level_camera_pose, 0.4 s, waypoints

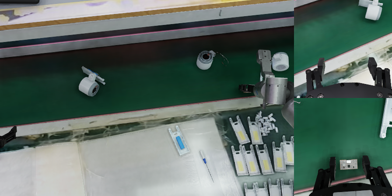R 388 1008 516, 3 86 50, 100 0 -6, 42. L -419 807 284, 21 57 79, 96 1 -27, 70. Camera 1036, 0 91 42, 100 0 0
R597752379503586550600500494042 L395702321521557579596501473070

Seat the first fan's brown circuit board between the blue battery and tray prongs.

R597755379503587550600500494041
